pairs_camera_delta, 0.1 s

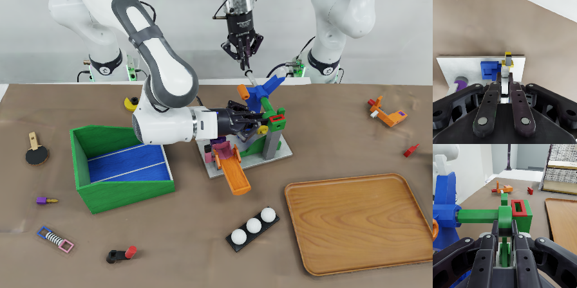R 125 -68 935, 91 -9 41, 32 78 -54, 18. L 88 -245 1053, 15 78 61, 94 -31 17, 11. Camera 896, 2 -58 -82

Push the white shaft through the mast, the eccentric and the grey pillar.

R: position x=+0 y=-1 z=+1 grip=-18 | L: position x=+2 y=+8 z=-1 rotation rx=-1.0 ry=-0.9 rz=+1.9 grip=-11
